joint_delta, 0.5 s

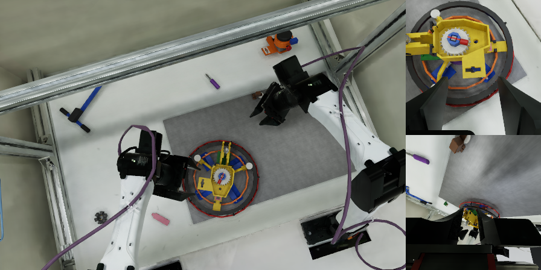R joints 10 116 96 -59 -16 62, 395 -161 112, 15 28 -95, -75 -59 -29, 35. L joints -21 106 84 -72 27 -81, 261 94 133, -21 -40 -89, -88 48 -1, 69. Camera 233 70 956, 18 -5 -98, -28 -96 0

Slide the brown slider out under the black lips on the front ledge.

R441627642436502709501 L500500500500500500499
